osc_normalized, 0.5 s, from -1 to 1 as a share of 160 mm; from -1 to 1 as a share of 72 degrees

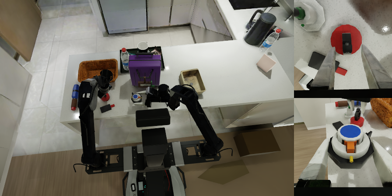R 349 68 120, 18 97 -16, 98 -19 -1, 68. L 436 295 74, 25 25 -94, 73 -69 1, 40. Camera -141 27 1065, 46 -3 -89, -10 -100 -2

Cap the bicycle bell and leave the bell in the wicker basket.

[0.000, 0.000, 0.000, 0.000, 0.000, 0.000, 0.46, 0.027, 0.022, -0.094, 0.000, 0.000, 0.000, 0.19]
